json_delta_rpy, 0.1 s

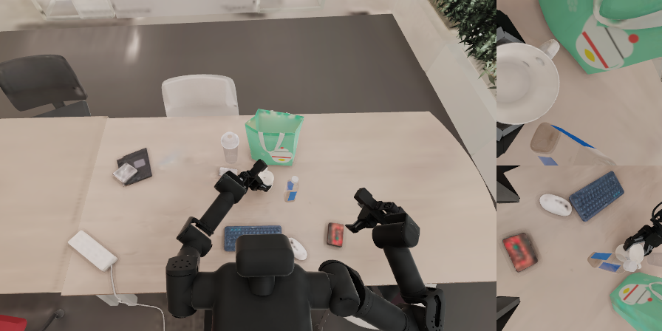R 309 -385 277, 31 41 -86, 81 -59 0, 107. L 573 -54 85, 39 -60 -70, -83 -55 2, 84. Camera -124 45 1414, 51 -1 -86, 0 -100 1

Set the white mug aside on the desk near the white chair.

{"left": {"position": {"x": 1.3, "y": 0.5, "z": -0.1}, "rotation": {"roll": 0.3, "pitch": -0.1, "yaw": -0.2}, "grip": 0.40}}
